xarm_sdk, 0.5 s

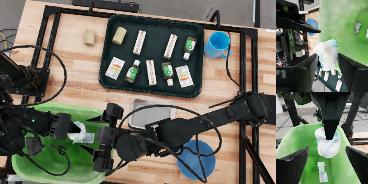R -194 139 311, 5 93 -35, 100 -6 -1, 65. L -187 177 317, -4 -71 -70, 5 70 -71, 33. Camera -222 -1 953, 25 2 -97, 12 -99 1
right.set_servo_cartesian([-194.3, 138.8, 311.1, -179.1, -69.2, 85.9])
right.set_gripper_position(697)
left.set_servo_cartesian([-187.0, 177.4, 317.3, -134.6, 0.3, 176.1])
left.set_gripper_position(356)

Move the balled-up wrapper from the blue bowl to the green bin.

right.set_servo_cartesian([-197.1, 31.5, 333.8, -178.0, -69.0, 84.8])
right.set_gripper_position(700)
left.set_servo_cartesian([-187.3, 177.6, 317.2, -134.6, 0.3, 176.1])
left.set_gripper_position(0)
